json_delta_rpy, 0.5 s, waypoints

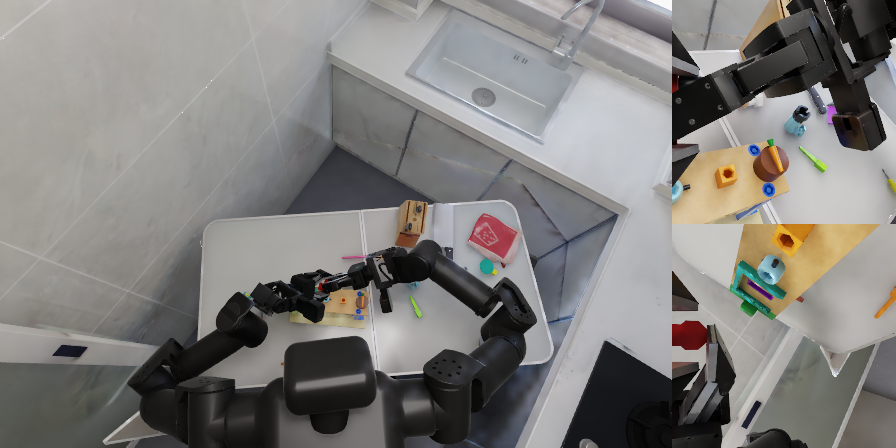R 315 -12 240, -12 93 -35, -52 24 82, 39. L 315 -6 245, 28 -70 -66, -79 22 -57, 51. Camera 76 -20 1373, 35 -2 -93, -8 -100 0

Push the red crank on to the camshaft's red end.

{"right": {"position": {"x": -0.3, "y": 5.6, "z": -2.8}, "rotation": {"roll": 0.3, "pitch": 0.2, "yaw": 0.0}, "grip": 0.09}, "left": {"position": {"x": -0.3, "y": 0.1, "z": 0.1}, "grip": 0.37}}
